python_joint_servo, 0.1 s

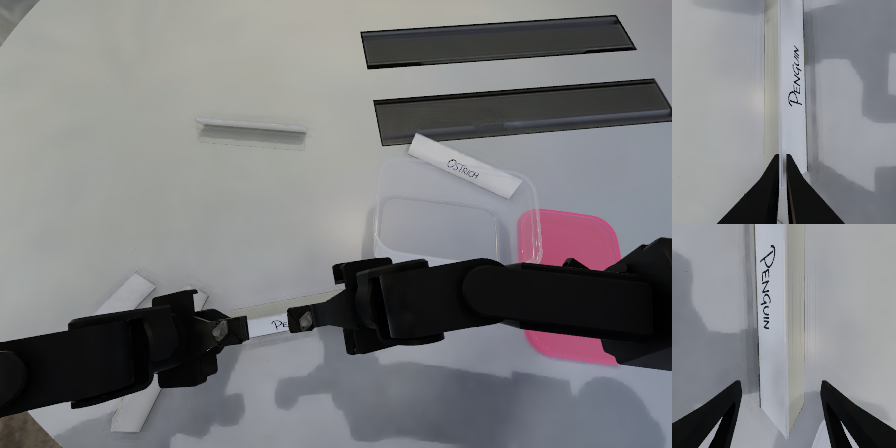R joints -80 32 92 -113 -66 17 65, 354 -22 68, 14 34 -93, 97 16 20, 61. L joints 82 -59 -100 127 63 -8 -45, 328 133 72, 26 -49 -83, -97 -17 -20, 5. Camera 271 2 562, 39 -2 -92, -1 -100 2
right.servo_j([-1.397, 0.557, 1.607, -1.980, -1.152, 0.290, 1.129])
right.gripper.move(0.061)
left.servo_j([1.431, -1.033, -1.749, 2.222, 1.098, -0.133, -0.793])
left.gripper.move(0.005)

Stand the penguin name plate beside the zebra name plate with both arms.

right.servo_j([-1.396, 0.556, 1.608, -1.969, -1.156, 0.294, 1.127])
right.gripper.move(0.062)
left.servo_j([1.431, -1.033, -1.748, 2.224, 1.098, -0.133, -0.789])
left.gripper.move(0.000)
